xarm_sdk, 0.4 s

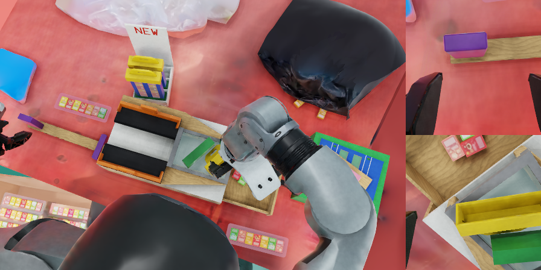R 246 -2 147, 1 -1 -100, -87 49 -2, 81. L 96 440 93, 54 4 -84, 5 -100 -1, 54. Camera 115 -1 788, 22 11 -97, 46 -89 0
right.set_servo_cartesian([246.0, -1.8, 147.0, -179.1, -0.3, -119.3])
right.set_gripper_position(837)
left.set_servo_cartesian([95.6, 440.4, 93.0, -179.3, -32.7, 2.7])
left.set_gripper_position(558)

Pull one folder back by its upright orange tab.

right.set_servo_cartesian([263.9, -56.9, 156.1, -182.8, -1.6, -162.0])
right.set_gripper_position(749)
left.set_servo_cartesian([145.6, 344.7, 138.1, -182.3, -38.8, -27.3])
left.set_gripper_position(753)
